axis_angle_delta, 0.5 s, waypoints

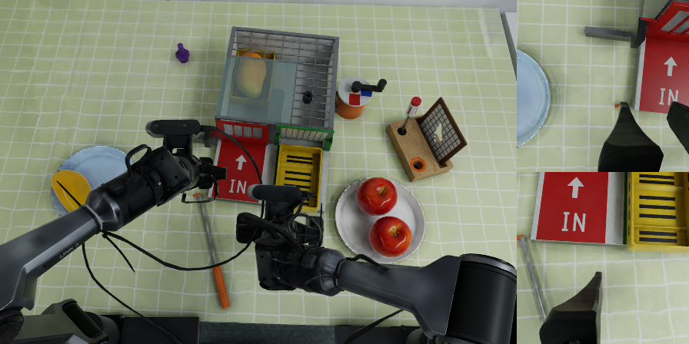R 210 -32 80, 49 -4 -87, -3 -100 3, 100. L 289 137 128, 41 -1 -91, 1 -100 2, 41. Camera -6 0 850, 38 2 -92, 4 -100 0

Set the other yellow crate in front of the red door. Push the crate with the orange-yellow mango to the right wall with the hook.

right position: 2.8 -3.2 0.9; rotation: 0.27 -0.76 -0.58 7.1
left position: -10.0 -0.3 -1.8; rotation: -0.08 0.67 0.73 12.4; gripper: 4.2
